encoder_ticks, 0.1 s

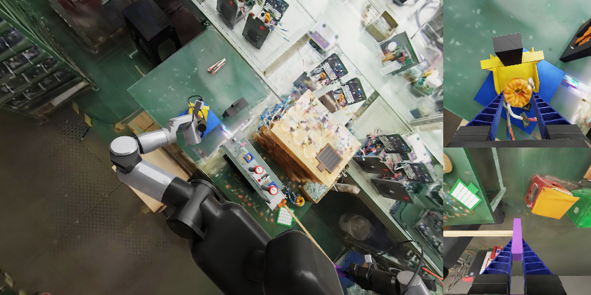R joints 86 -123 -71 -68 -116 90 -101, 233 -560 240, -28 2 -96, -7 -100 0, 18. L joints 29 71 4 -120 39 55 30, 262 488 73, 39 23 -89, 50 -86 0, 57. Camera 75 312 1058, 18 -4 -98, 71 -68 16
3026,645,1239,1279,731,3068,901,18,2372,2857,2099,681,2494,2676,2385,57

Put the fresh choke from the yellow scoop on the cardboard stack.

3026,645,1239,1279,731,3068,901,0,2388,2863,2118,663,2494,2682,2379,40
